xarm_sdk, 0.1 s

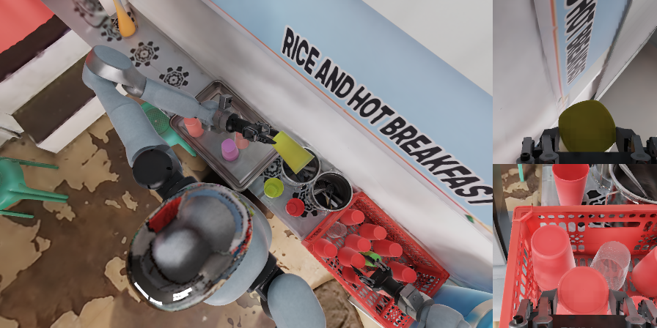R 238 -417 182, 6 57 -82, 100 -8 1, 51. L 319 69 384, 24 -90 36, -76 5 64, 57. Camera 67 -34 1142, 16 16 -98, 69 -73 -1
right.set_servo_cartesian([237.6, -416.6, 182.5, 179.0, -35.0, 86.2])
right.set_gripper_position(426)
left.set_servo_cartesian([318.5, 69.1, 384.1, 61.0, -42.8, 35.3])
left.set_gripper_position(473)

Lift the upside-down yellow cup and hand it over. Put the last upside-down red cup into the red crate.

right.set_servo_cartesian([232.0, -416.7, 130.1, 180.3, -35.0, 85.4])
right.set_gripper_position(417)
left.set_servo_cartesian([318.3, 69.3, 383.7, 61.0, -42.8, 35.4])
left.set_gripper_position(381)
